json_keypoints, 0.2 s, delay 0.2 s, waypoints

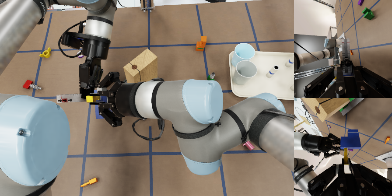R 408 131 295, 29 79 -54, -87 -1 -49, 18. L 453 176 221, -85 23 -47, 46 -9 -88, 27. Camera 170 -22 809, 41 3 -91, -2 -100 -4
{"right": {"points": [372.6, 35.8, 359.1, 424.2, 131.1, 304.2, 391.1, 130.7, 285.6]}, "left": {"points": [555.9, 148.2, 276.9, 464.3, 173.9, 199.9, 442.6, 178.0, 241.7]}}

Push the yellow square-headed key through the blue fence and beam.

{"right": {"points": [376.3, 35.7, 354.5, 420.2, 130.2, 294.1, 402.5, 130.1, 284.5]}, "left": {"points": [556.7, 148.7, 277.6, 458.8, 175.1, 212.6, 449.5, 176.8, 230.4]}}
